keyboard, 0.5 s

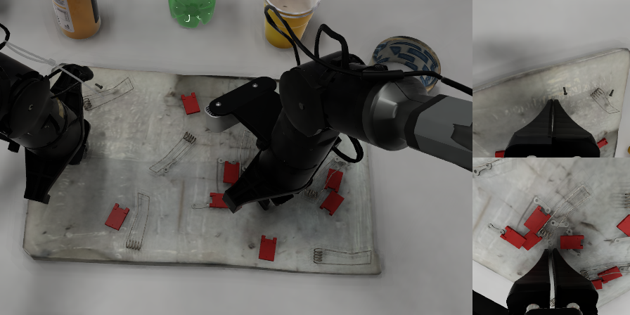R 81 688 295, -13 99 -3, 80 12 59, 3. L -139 683 344, 12 96 25, 22 -27 94, 0. Camera 710, 6 89 44, 100 -7 0

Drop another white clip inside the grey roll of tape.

R> r24 w2 k1 e7 j1 z11 L> r1
